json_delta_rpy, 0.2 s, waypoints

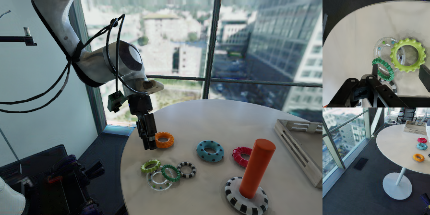R 413 -107 80, -18 -61 -77, 17 75 -63, 65. Camera 203 -437 432, 54 70 -47, 79 -61 0

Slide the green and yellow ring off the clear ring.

{"arm": {"position": {"x": -6.9, "y": -8.7, "z": 3.0}, "rotation": {"roll": -1.0, "pitch": -1.1, "yaw": 1.1}, "grip": 0.73}}
